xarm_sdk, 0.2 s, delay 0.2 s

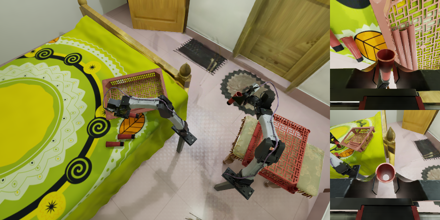R 361 133 288, 0 99 -16, 99 -3 -14, 39. L -247 622 150, -5 40 -92, 79 58 21, 38. Camera -429 23 1220, 34 35 -87, 72 -70 0
right.set_servo_cartesian([360.9, 132.8, 287.7, -140.0, -77.7, 49.1])
right.set_gripper_position(383)
left.set_servo_cartesian([-247.5, 621.9, 150.0, 167.2, -20.1, 130.7])
left.set_gripper_position(370)

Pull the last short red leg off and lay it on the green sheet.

right.set_servo_cartesian([362.3, 139.7, 275.5, -133.1, -76.3, 43.4])
right.set_gripper_position(0)
left.set_servo_cartesian([-325.9, 605.7, 74.0, 179.7, -13.0, 136.0])
left.set_gripper_position(0)
